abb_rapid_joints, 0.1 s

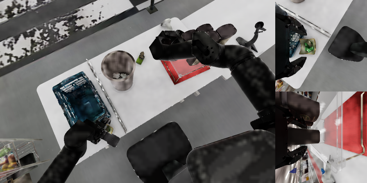R joints 96 -164 -36 -52 4 57 81, 519 -469 187, -12 -85 -51, 99 -14 0, 81. L joints -66 61 -102 -104 -30 -8 -59, 349 258 54, 0 0 -100, -48 88 0, 96. Camera 208 104 956, 25 -16 -95, -54 -84 0
T_ROB_R: MoveAbsJ [96.2,-164.3,-36.0,-52.4,3.9,57.0,80.9], vmax, fine, tool0;
T_ROB_R: g_MoveTo 80.7;
T_ROB_L: MoveAbsJ [-66.1,60.9,-101.9,-104.3,-30.0,-7.6,-59.1], vmax, fine, tool0;
T_ROB_L: g_MoveTo 95.5;

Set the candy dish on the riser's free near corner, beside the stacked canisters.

T_ROB_R: MoveAbsJ [95.5,-164.7,-35.8,-53.2,3.9,57.4,81.8], vmax, fine, tool0;
T_ROB_R: g_MoveTo 81.0;
T_ROB_L: MoveAbsJ [-65.1,59.7,-102.4,-102.6,-30.8,-7.4,-57.6], vmax, fine, tool0;
T_ROB_L: g_MoveTo 96.6;
